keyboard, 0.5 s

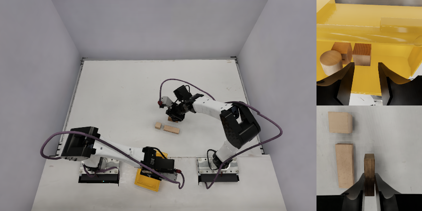R 85 912 415, -51 86 8, 24 6 97, 15. L -59 907 154, 7 100 6, -29 8 -95, 41. Camera 964, -1 88 48, 100 1 0

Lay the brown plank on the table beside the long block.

R> d3 f17 s1 i1 e1 l3 x14 L> a2 f5 w3 q2 x1
